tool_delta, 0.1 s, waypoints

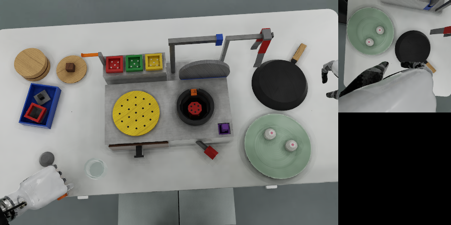R 329 651 260, -19 98 5, -20 -9 98, 22, tips -1 126 192, 0 169 211, -15 120 159, -37 126 154, -58 132 150. L -319 854 43, 1 100 -3, 80 1 59, 25, tips 6 106 200, 7 166 213, 18 115 159, 40 119 155, 62 123 151. Camera 866, -3 95 30, 100 3 0

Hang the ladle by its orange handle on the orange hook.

R500500500500500500503t500501499i500498500l500500500 L501502481500501500475
